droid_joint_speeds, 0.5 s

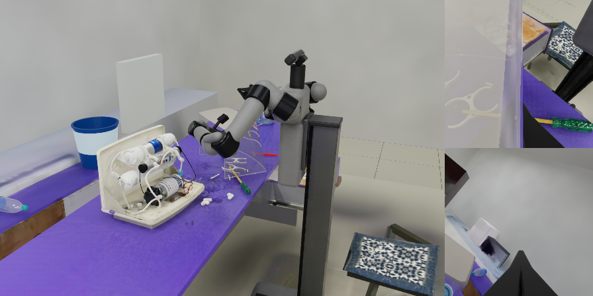R joints 14 57 28 -82 79 -54 -81, 403 -472 343, 60 66 44, 36 -72 59, 0. L joints -32 45 -46 -117 17 3 -88, 286 -30 189, -63 -59 -50, -69 72 4, 4. Camera -369 1677 833, 35 -87 -34, -93 -38 0

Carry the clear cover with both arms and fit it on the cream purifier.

[-0.41, -0.10, -0.36, 0.49, -0.02, 0.20, -0.29, 1.00, -0.10, 0.21, -0.13, -0.10, 0.12, 0.00, 0.31, 0.53]
